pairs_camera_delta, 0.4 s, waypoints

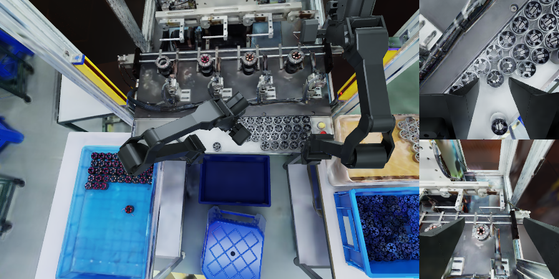R 360 -348 695, 7 -56 83, 99 -2 -10, 86. L 87 -57 878, 33 6 94, 66 70 -27, 43. Camera 1022, -11 -28 -95

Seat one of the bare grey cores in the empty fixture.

R: position x=+0 y=+0 z=+0 rotation rx=+0.0 ry=+0.0 rz=+0.0 | L: position x=+2 y=+3 z=+1 rotation rx=+0.0 ry=+0.1 rz=+0.2 grip=+1
